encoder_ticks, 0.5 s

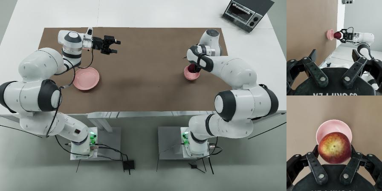R joints -2 -14 2 -141 0 128 92, 448 -395 121, 0 0 -100, -100 2 0, 74. L joints -28 -9 17 -131 -76 111 29, 496 132 278, 7 -94 -35, 2 -35 94, 87. Camera -213 1 1156, 39 -2 -92, -1 -100 2
2028,1888,2069,441,2052,3500,3094,74,1726,1944,2246,558,1178,3312,2374,87

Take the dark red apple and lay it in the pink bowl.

2026,1941,2069,416,2049,3578,3095,34,1726,1944,2246,558,1178,3312,2374,87
